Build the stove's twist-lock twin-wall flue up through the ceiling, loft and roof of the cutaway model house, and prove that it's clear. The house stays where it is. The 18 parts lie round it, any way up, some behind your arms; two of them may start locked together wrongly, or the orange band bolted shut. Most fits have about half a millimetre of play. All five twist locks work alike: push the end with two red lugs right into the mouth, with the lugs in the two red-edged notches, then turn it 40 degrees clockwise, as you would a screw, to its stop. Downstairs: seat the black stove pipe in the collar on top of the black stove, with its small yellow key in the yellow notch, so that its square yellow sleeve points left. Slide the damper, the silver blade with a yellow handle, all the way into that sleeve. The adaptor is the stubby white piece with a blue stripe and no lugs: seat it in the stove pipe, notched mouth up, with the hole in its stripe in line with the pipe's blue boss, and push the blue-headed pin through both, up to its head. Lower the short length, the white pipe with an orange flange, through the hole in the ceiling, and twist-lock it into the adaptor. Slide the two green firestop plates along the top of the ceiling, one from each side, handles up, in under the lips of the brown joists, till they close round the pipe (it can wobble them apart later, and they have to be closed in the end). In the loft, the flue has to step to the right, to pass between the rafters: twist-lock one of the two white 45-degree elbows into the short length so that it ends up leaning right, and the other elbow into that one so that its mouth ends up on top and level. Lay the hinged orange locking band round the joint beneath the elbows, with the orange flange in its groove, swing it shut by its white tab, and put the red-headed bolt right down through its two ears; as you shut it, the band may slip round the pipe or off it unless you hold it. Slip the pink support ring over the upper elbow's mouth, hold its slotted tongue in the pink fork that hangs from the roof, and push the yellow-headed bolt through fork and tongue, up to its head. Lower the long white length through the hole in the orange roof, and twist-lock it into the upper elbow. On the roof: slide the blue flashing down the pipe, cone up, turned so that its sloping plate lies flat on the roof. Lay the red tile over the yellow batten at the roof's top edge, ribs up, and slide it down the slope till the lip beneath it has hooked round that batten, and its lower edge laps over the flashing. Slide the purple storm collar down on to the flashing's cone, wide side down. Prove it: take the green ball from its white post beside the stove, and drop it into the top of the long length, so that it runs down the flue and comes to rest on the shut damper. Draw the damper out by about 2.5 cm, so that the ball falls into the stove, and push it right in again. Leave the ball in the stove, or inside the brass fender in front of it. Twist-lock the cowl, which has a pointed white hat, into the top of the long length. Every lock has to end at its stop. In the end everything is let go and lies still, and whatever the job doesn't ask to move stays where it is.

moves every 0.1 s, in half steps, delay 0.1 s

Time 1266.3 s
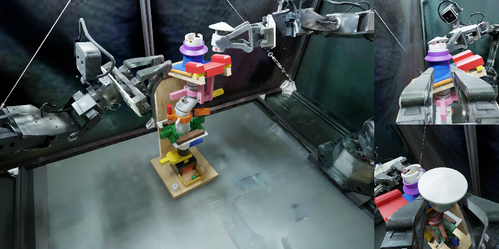C542 R516561386403519511517529594036 L490561368577468555558500419022

R491490500
R491488500
R493492501
R496498500
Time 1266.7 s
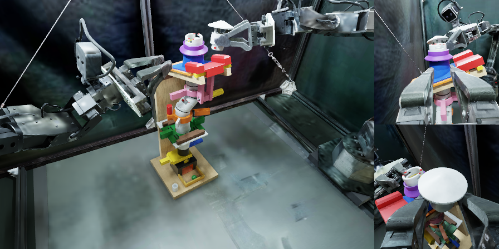C542 R515560386402519511517530594036 L490561368577468555558500419022

hold
hold
hold
hold
hold
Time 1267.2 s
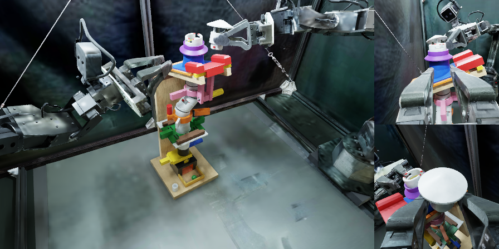C542 R515560386402518511517530594036 L490561368577468555558500419022

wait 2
R495492496503496499490
R490484493505494498490
R489476491505494498490
R489476491508494497490
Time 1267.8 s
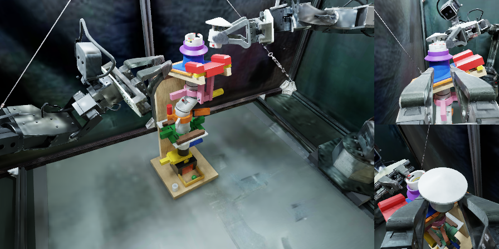C542 R513557385402519509514527595036 L490561368577468555558500419022

R489474491509492495490
R488476488509492495490
R489476486509492495490
R490476489509492495490
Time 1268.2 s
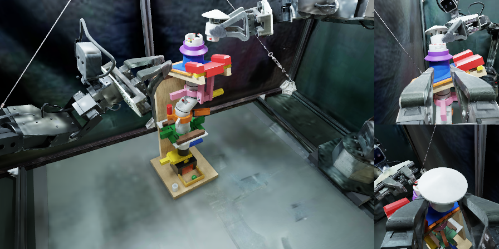C542 R511553384402521507511521597036 L490561368577468555558500419022

R489476486506494496490
R486480487506494496490
R487482485506494496490
R486486483506494496490
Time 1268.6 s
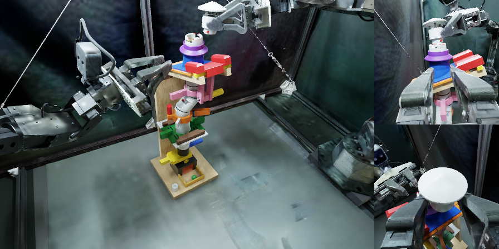C542 R509550384403524505509516598036 L490561368577468555558500419022

R485488480506494496490
R483488479506494496490
R483490479506494496490
R483490479503494497490
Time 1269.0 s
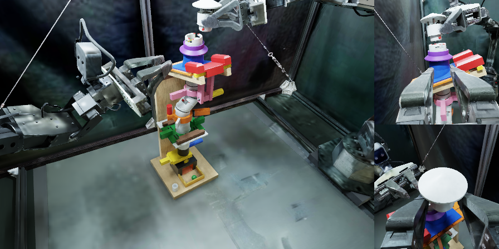C542 R506548383404526504507510599036 L490561368577468555558500419022

R483488479503496497490
R484490482503496497490
R485488480505496498490
R485490480503496497490
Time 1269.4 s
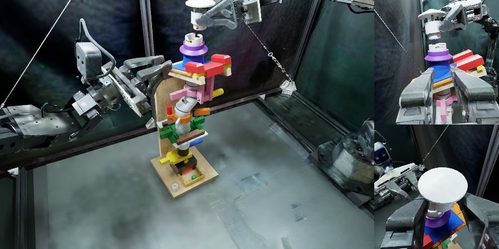C542 R503547381404528504506507600036 L490561368577468555558500419022

R483490479505496498490
R482490481505496498490
R490498482
R498506486
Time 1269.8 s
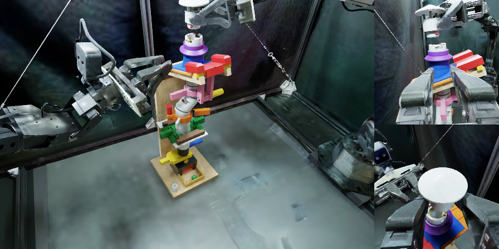C542 R501546380405530504505503600036 L490561368577468555558500419022

R500514487
R501520487
R503522488
R504514486
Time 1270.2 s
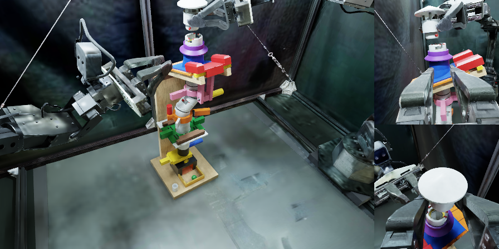C542 R500547380404529504505503600036 L490561368577468555558500419022

R504508486
R504506486
R505506489
R504506486
R505502489
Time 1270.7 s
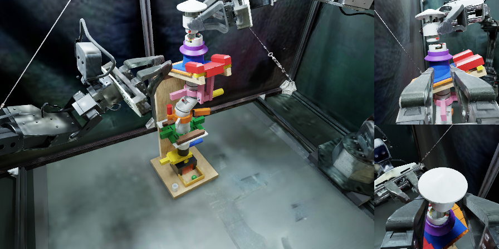C542 R500549379404529504505503600036 L490561368577468555558500419022

R503500493
R503498497
hold
hold
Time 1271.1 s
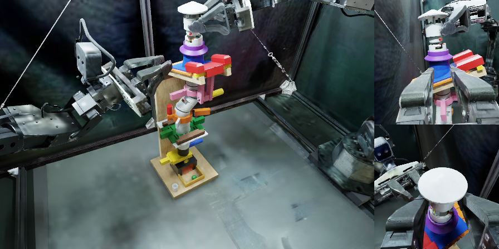C542 R501548378404529503504504600036 L490561368577468555558500419022

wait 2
R500502500
R500506500498504499490
R502504501
R501504498500504500490
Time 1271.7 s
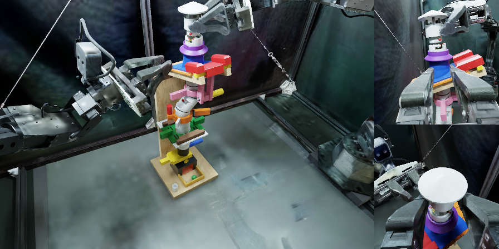C542 R501549379405529504506505600036 L490561368577468555558500419022

hold
hold
hold
hold
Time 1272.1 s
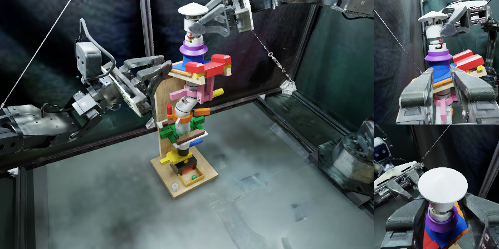C542 R501549378405529505507505600036 L490561368577468555558500419022

hold
hold
R501502498502500501490
hold
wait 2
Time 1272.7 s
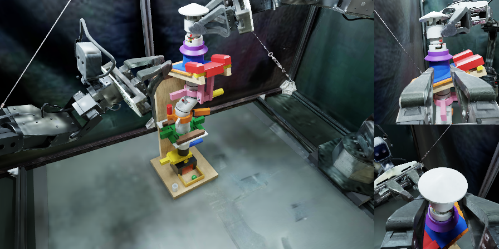C542 R501549378404529506507504600036 L490561368577468555558500419022

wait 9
R500502500
hold
R499504497
R501504498502502501490
R501508498
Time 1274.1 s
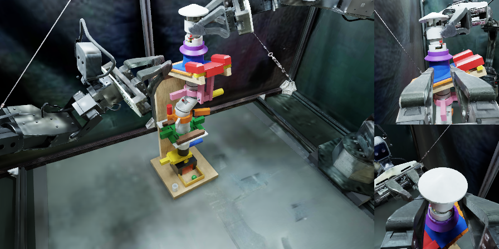C542 R501550378404529506508504600036 L490561368577468555558500419022

R500510496
R501508498
hold
hold
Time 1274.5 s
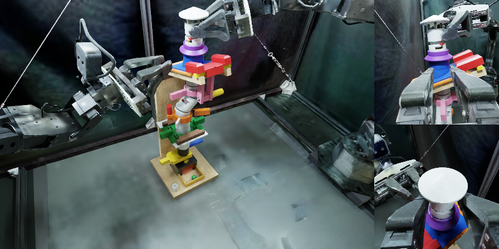C542 R501551378404528507508503600036 L490561368577468555558500419022

hold
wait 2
R500506500
R500512500499502497490
R500510500
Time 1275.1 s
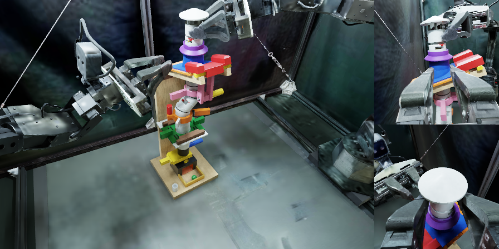C542 R501552378404529507509503600036 L490561368577468555558500419022

R499506497
R500504500
R500506500
hold
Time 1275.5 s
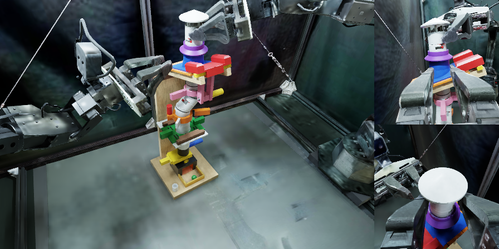C542 R501552378405529508509503600036 L490561368577468555558500419022

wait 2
R500504500501508498490
R500504500501516498490
R500504500503520497490
R500504500506522496490
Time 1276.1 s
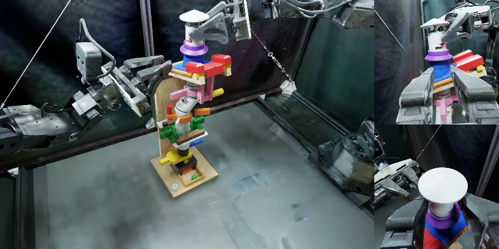C542 R501552378406529515517505598036 L490561368577468555558500419022

R498504499506528496490
R496504500506532496490
R495504502507538494490
R496504505507542494490
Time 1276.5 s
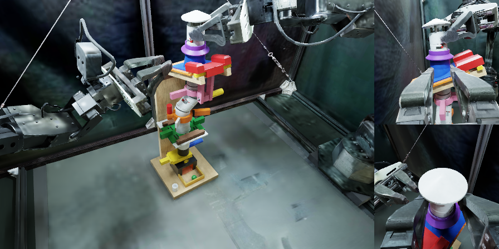C542 R502552379410530533536504593036 L490561368577468555558500419022

R496504505504544495490
R498502504504544495490
R498504504504544495490
R498502504504546495490
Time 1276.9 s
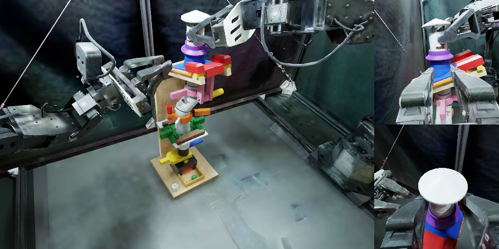C542 R502552379423531555559502581036 L490561368577468555558500419022

R497502503503530497490
R497504501501514498490
R497502503
R497504501
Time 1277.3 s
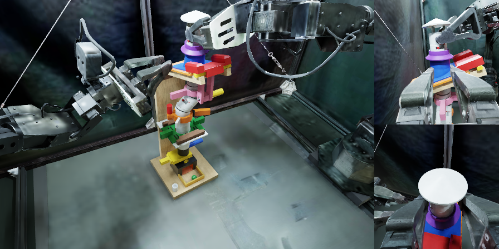C542 R502552379430531565568501573036 L490561368577468555558500419022

R497504501
hold
R497504501
hold
hold
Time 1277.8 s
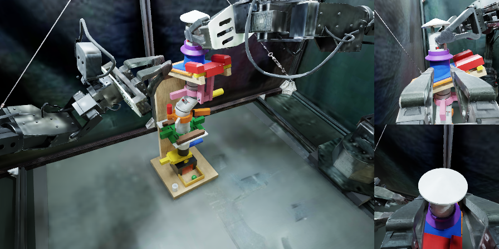C542 R502552379431531565569501573036 L490561368577468555558500419022

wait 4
R500500500500514500508
R501502503501526498500
R503502499501534498500
R505500498501536498500
